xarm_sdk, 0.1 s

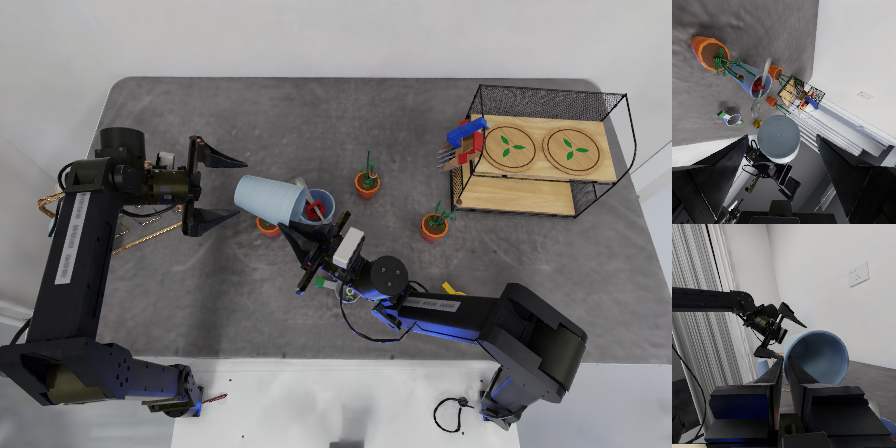R 269 96 264, 47 84 27, 88 -43 -21, 3. L 336 186 272, 26 -84 -48, 59 -25 76, 90. Camera -7 2 887, 41 1 -91, 1 -100 -1
right.set_servo_cartesian([269.0, 95.6, 263.9, -37.3, -69.8, -80.4])
right.set_gripper_position(31)
left.set_servo_cartesian([336.0, 186.0, 271.7, 122.0, 25.7, 32.2])
left.set_gripper_position(808)

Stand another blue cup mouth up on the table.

right.set_servo_cartesian([269.1, 95.5, 264.0, -37.3, -69.8, -80.6])
right.set_gripper_position(0)
left.set_servo_cartesian([320.2, 208.9, 277.1, 124.3, 23.1, 31.6])
left.set_gripper_position(815)
